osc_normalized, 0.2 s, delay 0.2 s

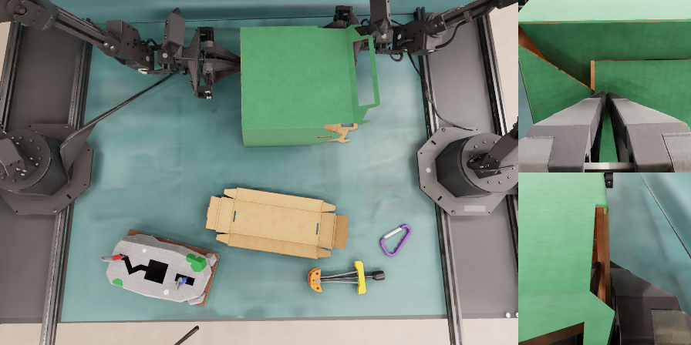R 285 -114 72, 2 100 -9, 100 -2 2, 2. L 230 40 68, 0 -100 -6, -100 0 0, 0. Camera -137 12 681, 19 -2 -98, 0 -100 2

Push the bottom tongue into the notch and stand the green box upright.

[-0.003, 0.004, 0.002, 0.000, 0.000, 0.000, 1.00, 0.001, -0.043, -0.024, 0.000, 0.000, 0.000, 1.00]
